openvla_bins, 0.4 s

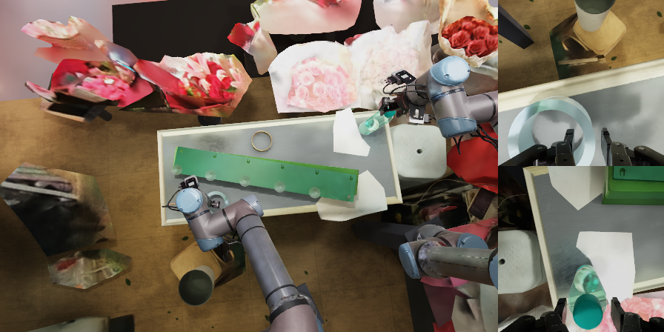R 502 -190 997, 0 14 99, -99 -13 2, 53. L -176 148 1123, 0 15 99, -99 -13 2, 34. Camera 1176, 0 -15 -99

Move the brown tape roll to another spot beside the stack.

128 140 92 128 128 128 157 147 93 77 128 128 128 98
